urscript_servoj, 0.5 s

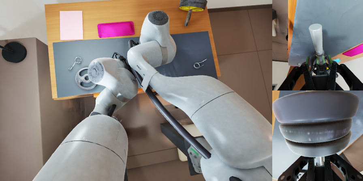R joints 48 47 -29 -84 29 122 69, 632 16 72, -5 3 -100, -84 -54 2, 28. L joints -11 19 -9 -127 -55 161 -89, 581 83 103, 25 -41 -88, 86 52 0, 65. Camera 396 136 737, 7 -8 -99, -14 -99 7
servoj([0.8390, 0.8160, -0.4979, -1.4735, 0.4984, 2.1373, 1.2007]) # right
rq_move(174) # right
servoj([-0.1937, 0.3395, -0.1590, -2.2092, -0.9550, 2.8146, -1.5559]) # left
rq_move(65) # left

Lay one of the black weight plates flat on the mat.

rq_move(255) # right
servoj([-0.1392, 0.3422, -0.2141, -2.2114, -0.9264, 2.8257, -1.5747]) # left
